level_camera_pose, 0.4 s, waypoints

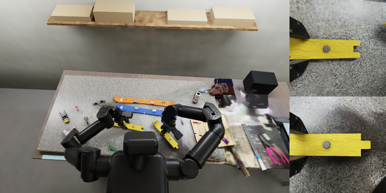R 160 1314 477, -1 100 -1, -79 -1 -61, 44. L -144 1324 552, 33 94 -7, -21 0 -98, 44. Camera 1344, 0 85 53, 100 0 0
R540828369499600499421499439044 L464831388533594493479500402044

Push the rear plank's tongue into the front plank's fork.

R540827371500600500407500464000 L463831392534594496486501401000
